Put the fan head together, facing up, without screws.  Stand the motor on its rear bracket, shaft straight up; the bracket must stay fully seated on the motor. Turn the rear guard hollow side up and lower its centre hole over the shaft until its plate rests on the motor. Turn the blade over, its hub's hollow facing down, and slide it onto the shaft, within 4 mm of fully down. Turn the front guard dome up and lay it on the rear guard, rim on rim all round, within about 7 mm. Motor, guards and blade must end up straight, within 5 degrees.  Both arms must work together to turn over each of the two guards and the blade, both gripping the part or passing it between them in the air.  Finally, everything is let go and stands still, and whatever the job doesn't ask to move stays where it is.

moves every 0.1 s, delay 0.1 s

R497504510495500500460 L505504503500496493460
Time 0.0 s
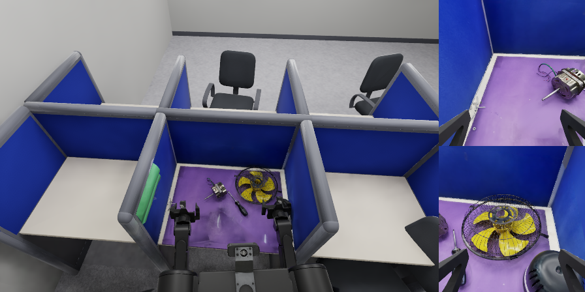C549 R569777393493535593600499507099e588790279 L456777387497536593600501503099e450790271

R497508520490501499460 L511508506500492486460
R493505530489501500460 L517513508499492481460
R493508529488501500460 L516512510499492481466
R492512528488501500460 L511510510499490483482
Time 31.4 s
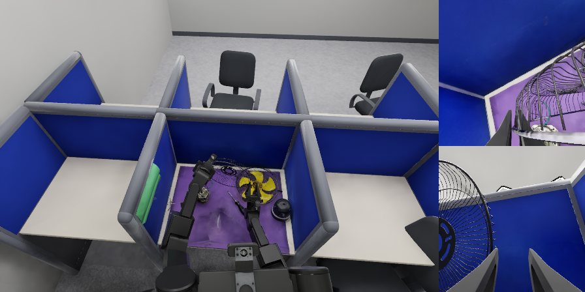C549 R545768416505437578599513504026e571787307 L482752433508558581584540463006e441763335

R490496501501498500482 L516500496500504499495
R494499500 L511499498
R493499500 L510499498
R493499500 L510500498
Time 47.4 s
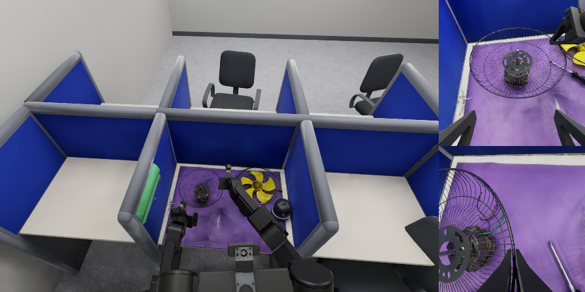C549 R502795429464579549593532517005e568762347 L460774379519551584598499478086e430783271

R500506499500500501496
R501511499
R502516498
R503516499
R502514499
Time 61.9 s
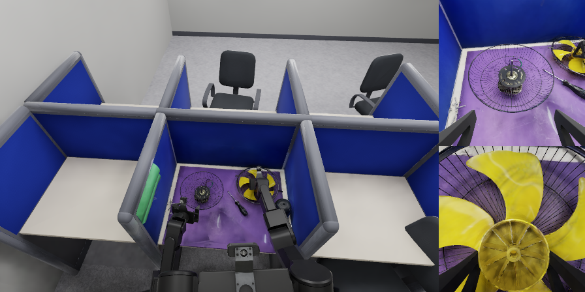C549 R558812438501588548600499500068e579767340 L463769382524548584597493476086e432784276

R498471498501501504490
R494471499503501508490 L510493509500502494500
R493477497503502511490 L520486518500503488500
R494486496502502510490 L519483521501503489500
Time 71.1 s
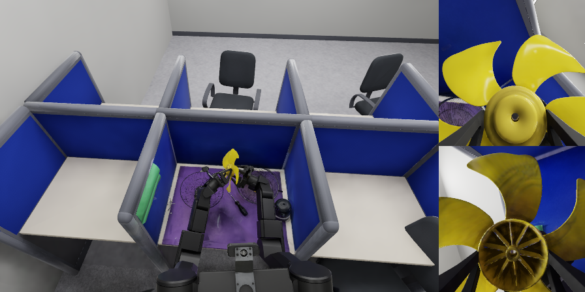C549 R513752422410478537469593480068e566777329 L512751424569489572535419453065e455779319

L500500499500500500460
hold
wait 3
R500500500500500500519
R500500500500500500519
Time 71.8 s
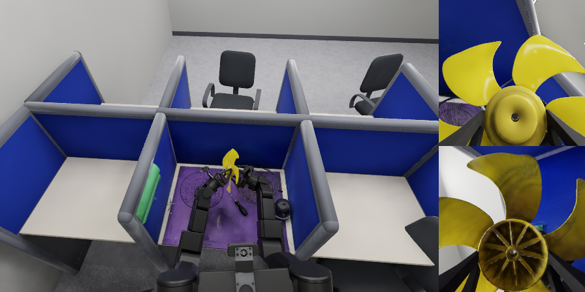C549 R513752422410478537469593480068e566777329 L512751424569489572535419453065e455779319

R500499501500500500517
hold
hold
hold
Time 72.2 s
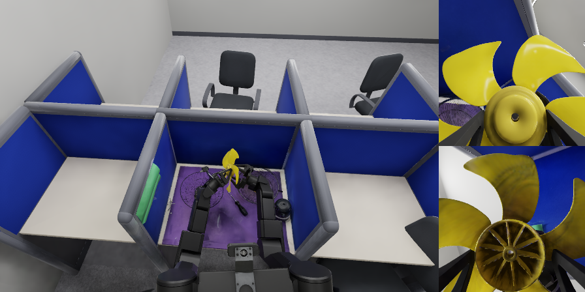C549 R513752422409478536469593479084e566777329 L512751423568488572535419453065e455780319

hold
R512505501
R525509503
R531513504
R535515506
R528511505e525498500
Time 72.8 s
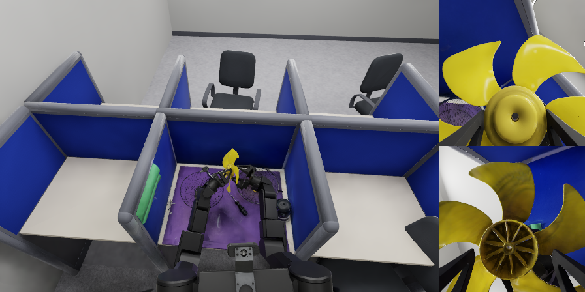C549 R519755423409478535469593479085e569777329 L512751423569488572535419453065e455780319

R517507504e519498501
R515509503
R512506502
R514505503
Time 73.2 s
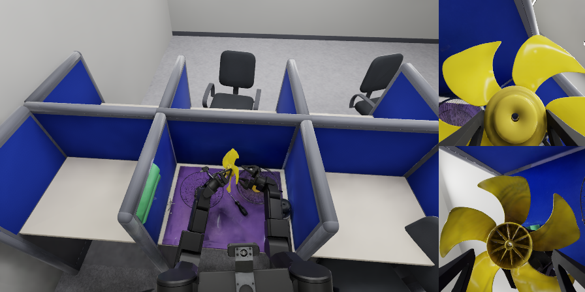C549 R525757424410478536469593479085e574776329 L512751423569488572535419453065e455780319

R515504503
R514503503
R513502503
R514502503e516496502
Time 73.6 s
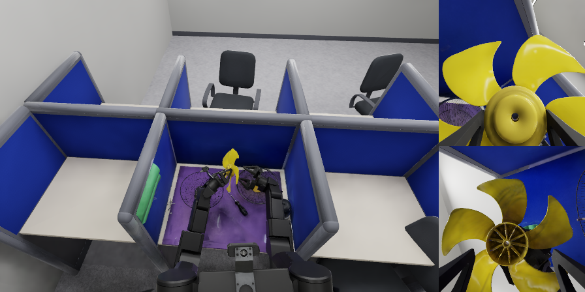C549 R527759424409478536469593479085e576776329 L512751423569488572535419453065e455780319

R514501503e516496501
R510504502
R505502502
R504501502
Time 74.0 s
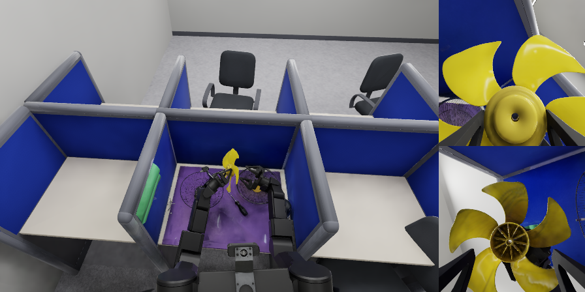C549 R530759424409477536469593479085e579776329 L512751423569488572535419453065e455780319

R504500502
R504499502
R504499501
R503500501
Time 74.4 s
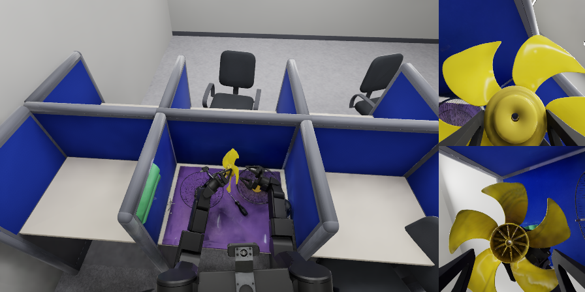C549 R530759425409478536469593479085e580775330 L512751423569488572535419453065e455780319

hold
hold
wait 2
L500501500500500502490e500500500
L500504499501500507490e500500500
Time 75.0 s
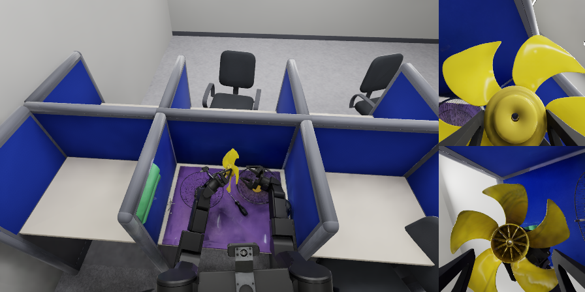C549 R531759425409478536469593479085e580775330 L512751423569489572536419453065e455780319

L500507498502501512490e500500500
L497509498502501517490e499500500
L492511499502500522490e499499501
L487511499501500524490e498499501
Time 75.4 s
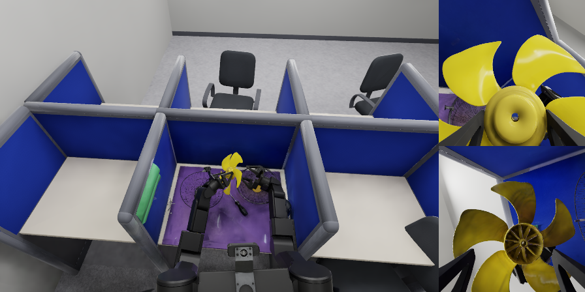C549 R531759425409478536469593479085e580775330 L512758423571505570552429452065e455780318

L481513500500498527490e498499501
L473514502500496529490e498499501
L467513502498495528490e497499501
L461513503497493527490e497499501
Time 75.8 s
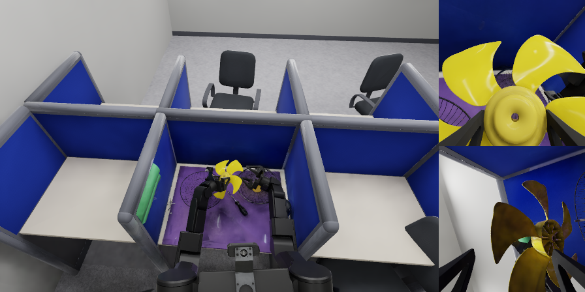C549 R531759425409478536469593479085e580775330 L505768421560538570578456457065e455780318

L457508502497492526490e496498502
L455504502496490524490e496498503
L457499502497490521490e496497503
L464494501498492516490e497497504
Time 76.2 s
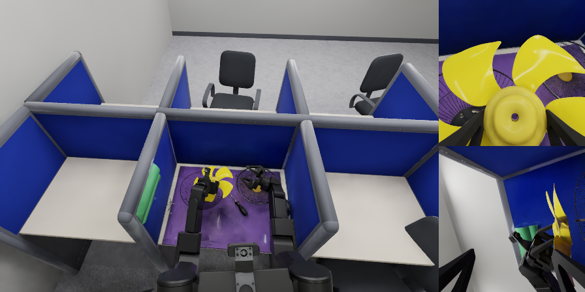C549 R531759425409478536469593479085e580775330 L489777420532564569594486469065e455780318

L470492501499493512490e496497504
L479491502500495507490e496498503
L489491503501498503490e497498503
L493490504
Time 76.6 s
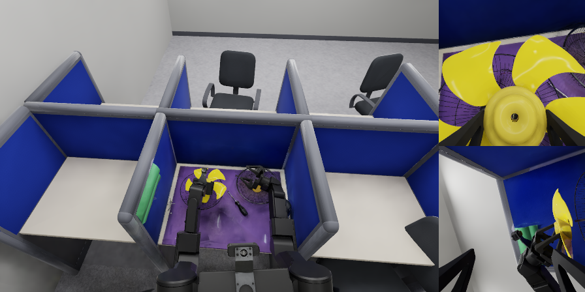C549 R531759425409478536469593479085e580775330 L480778419518571568597498476065e454780318

L494491504
L494491503
L494492503
L495491503
L495493503
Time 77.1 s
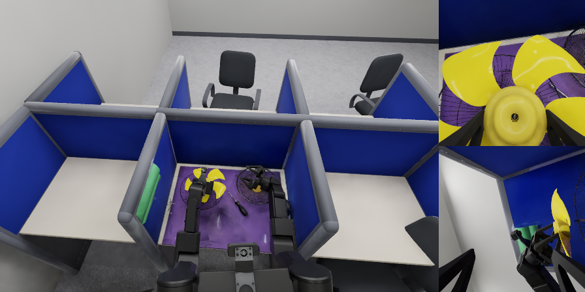C549 R531759425409478536469593479085e580775330 L480777419517571568597499477065e454780318

L497496501
hold
hold
hold
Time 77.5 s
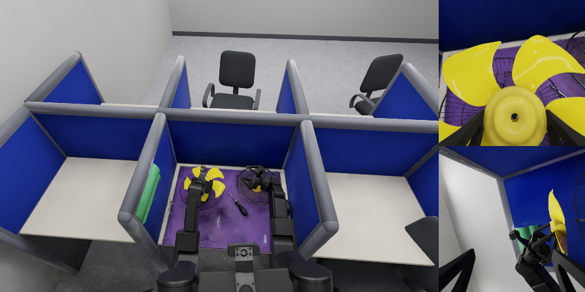C549 R531759425409478536469593479085e580775330 L479775420517570569597500477065e454779319

hold
L497504501
L494507502
L491510502
L493511501
L496512500
L497513499
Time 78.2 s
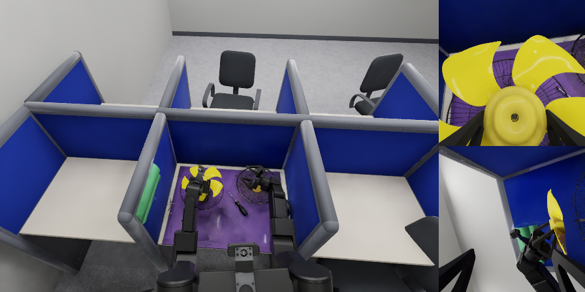C549 R531759425409478536469593479085e580775330 L475775421515569571598501478065e452779318

L496513499
L495513500
L498510500
L500509499
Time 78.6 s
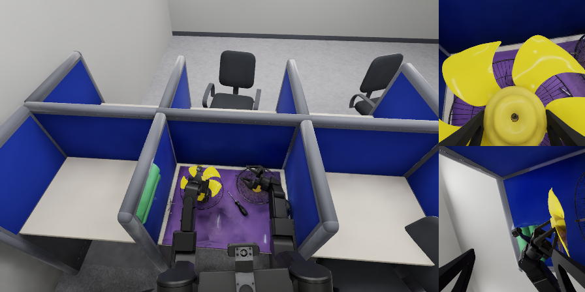C549 R531759425409478536469593479085e580775330 L473776421515569571598501478065e451779318

L502507498
L502507498
L502506499
L502506499
L501505499
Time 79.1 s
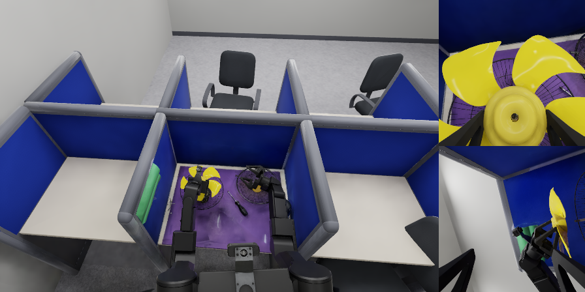C549 R531759425409478536469593479085e580775330 L473777421515569571598501478065e451779318

L501504499
L501503499
L500503499
L500502499
hold
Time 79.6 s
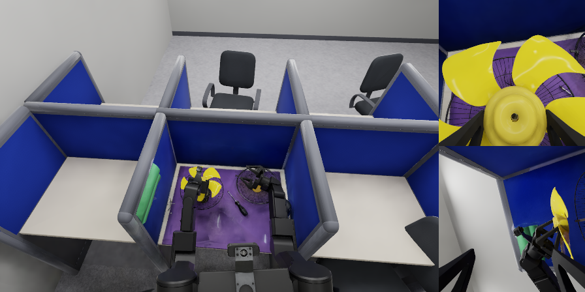C549 R531759425409478536469593479085e580775330 L474778421516569570597500478065e451779318

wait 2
L500503500
L500506499
L499509499
L499506499
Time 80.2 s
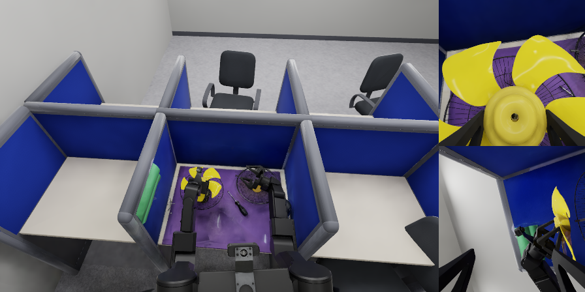C549 R531759425409478536469593479085e580775330 L474779421516569570597500478065e451779317

L498502500
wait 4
L498500501
L498500501
L498500501
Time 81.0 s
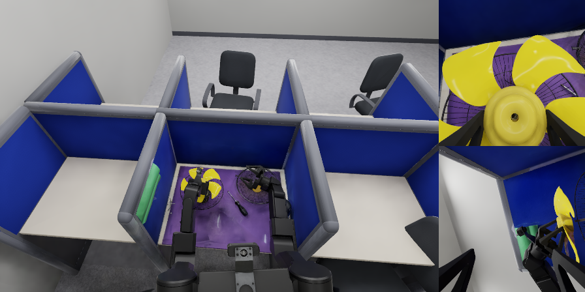C549 R531759425409478536469593479085e580775330 L473781421516570570597500478065e450779317

hold
hold
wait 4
L500502500
L500503500
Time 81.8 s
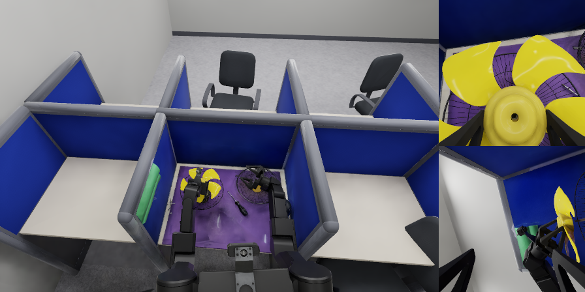C549 R531759425409478536469593479085e580775330 L473781421516570570598500478065e450779317

L500504500
L500504499
L500505499
L500505499
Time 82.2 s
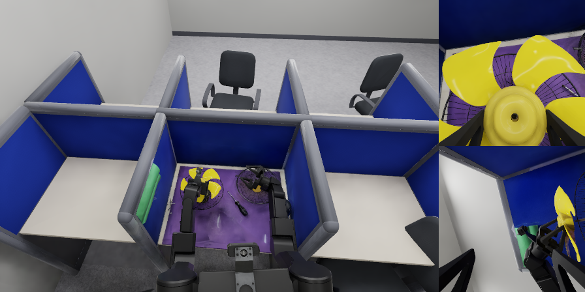C549 R531759425409478536469593479085e580775330 L473781422516569570598500478065e450779317

L500507498
L500507498
L500508498
L500508498
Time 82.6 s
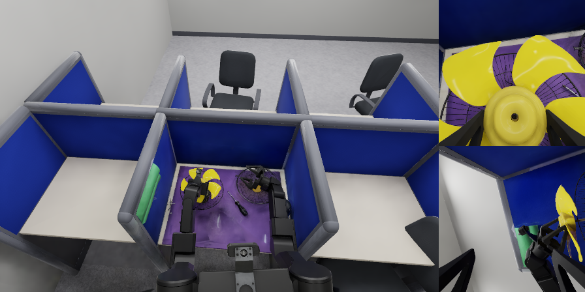C549 R531759425409478536469593479085e580775330 L473782422516569571598500478065e450780316

L500506498
L500504498
L500503499
L500503499
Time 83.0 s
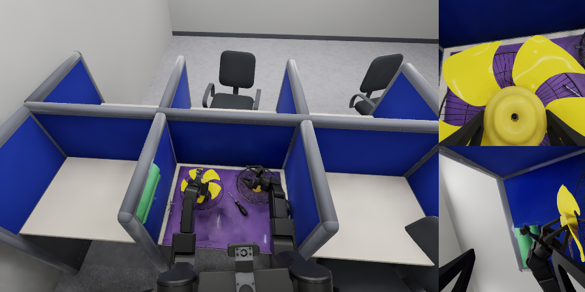C549 R531759425409478536469593479085e580775330 L473783422517569570598499478065e450780316

L500502498
L500502499
hold
hold
hold
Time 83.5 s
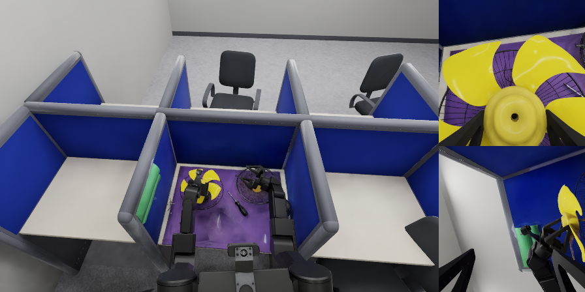C549 R531759425409478536469593479085e580775330 L473784421516570570598499478065e450780316

L500502500
L500505500499499500490
L500509500
L502510500498500500490
L502511499
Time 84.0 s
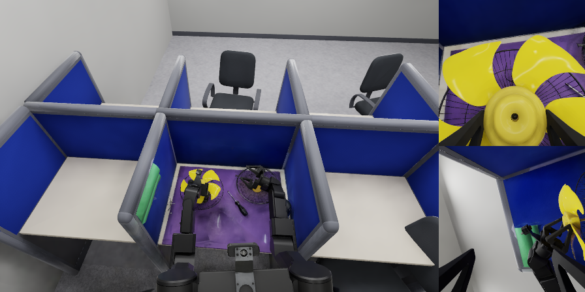C549 R531759425409478536469593479085e580775330 L472785421516570570598500478065e450780316

L502511499497500500490
L502511499
L502511500
L502511500
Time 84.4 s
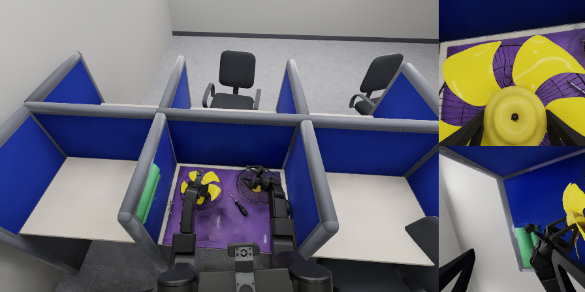C549 R531759425409478536469593479085e580775330 L472788422516571568598500478065e450780315

L502511499
L502511499498500501490
L502510499
L503510499
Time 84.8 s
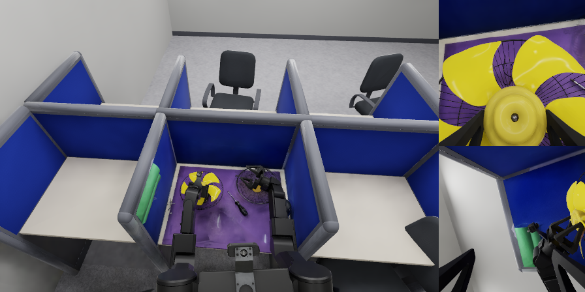C549 R531759425409478536469593479085e580775330 L472792422515572568598500478065e450780315

L502510499
L503511499
L503511499
L503510499
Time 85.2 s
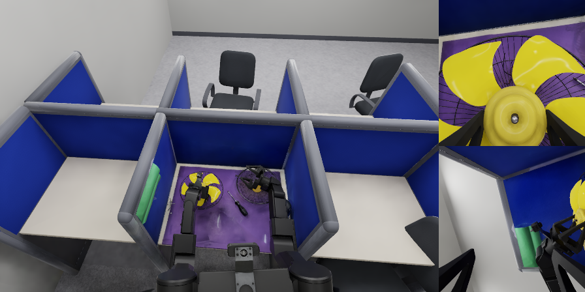C549 R531759425409478536469593479085e580775330 L472794422515572568598500478065e450781315

L503510499
L503511499
L503511499
L503511498
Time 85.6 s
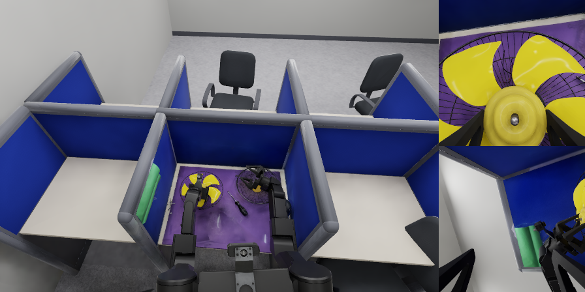C549 R531759425409478536469593479085e580775330 L472797422515572568598500478065e450781314

L503511498
L503510499
L502510499
L503506499
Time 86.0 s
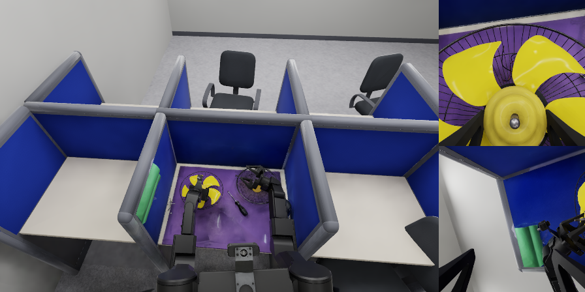C549 R531759425409478536469593479085e580775330 L472800422515572568598500479065e450781314

L503504499
L503503499
L503503499
L503503499
L503503499
L503503499
L503503499
L502503499
L502503499499501500520
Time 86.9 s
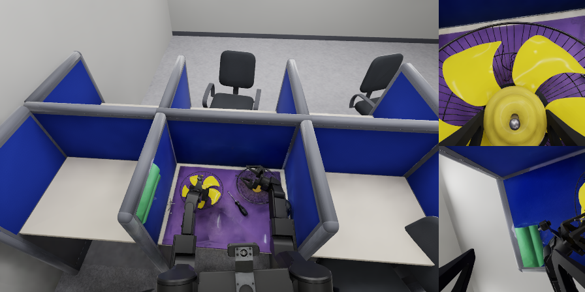C549 R531759425409478536469593479085e580775330 L472801422515572568598500479065e450781313

L501502499499501499520
L501502499500500499518
hold
hold
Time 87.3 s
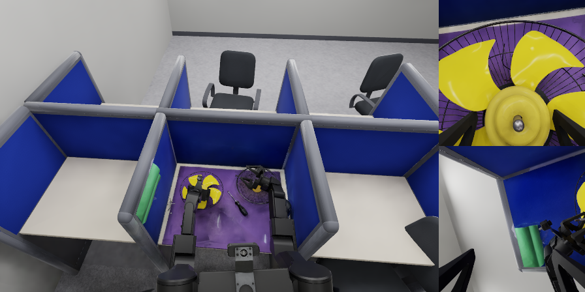C549 R531759425409478536469593479085e580775330 L472802422515572568598500479083e450781313

hold
hold
L501486498
L501472498
L502461494506500502461
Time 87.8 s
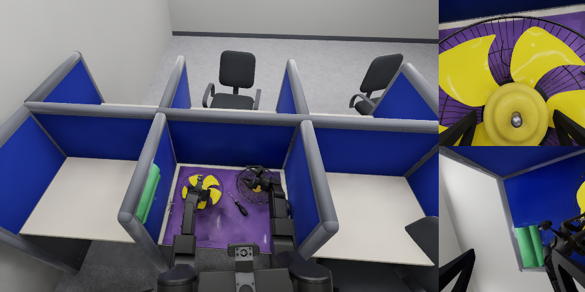C549 R531759425409478536469593479085e580775330 L472801420515575565598500478083e450781313

L503451492511500503461
L506453482514500505475
L508456476517499506500
L514462471518500506500
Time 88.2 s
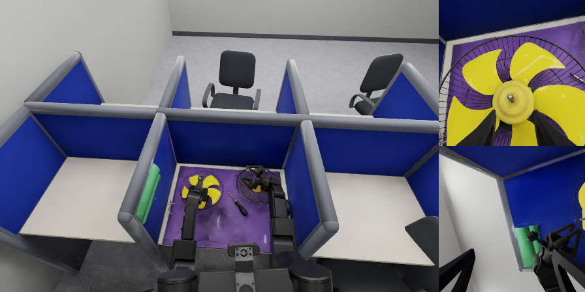C549 R531759425409478536469593479085e580775330 L473788415510568573597509479042e450783308

L518465471519501507500
L522471472519501507500
L523476473518501506500
L524482473517501506500
